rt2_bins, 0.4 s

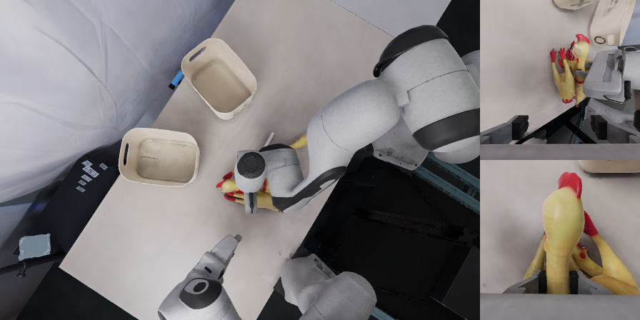R 332 132 87, -11 14 -98, 59 -79 -18, 24. L 270 317 171, -21 -72 -66, 15 -69 71, 78. Camera 363 153 1092, 4 -8 -100, -84 -54 1

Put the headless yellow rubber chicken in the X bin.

0 129 129 170 127 126 127 255 128 128 128 128 128 128 0
